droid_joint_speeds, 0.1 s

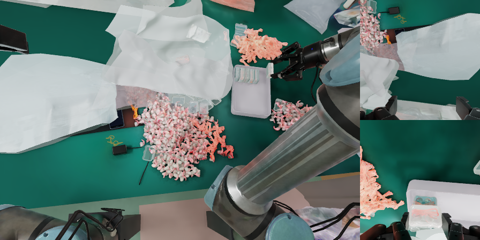R joints 46 -67 105 -107 -57 -132, 545 -389 87, 16 60 -79, -98 16 -8, 54. L joints 72 -127 112 -103 -81 -16, 373 313 432, 48 1 -88, -1 100 1, 88. Camera 90 11 771, 36 -5 -93, -5 -100 4

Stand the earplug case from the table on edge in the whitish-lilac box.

[-0.01, 0.03, -0.01, 0.04, 0.02, -0.05, 0.84, 0.00, 0.00, 0.00, 0.00, 0.00, 0.00, 0.00]
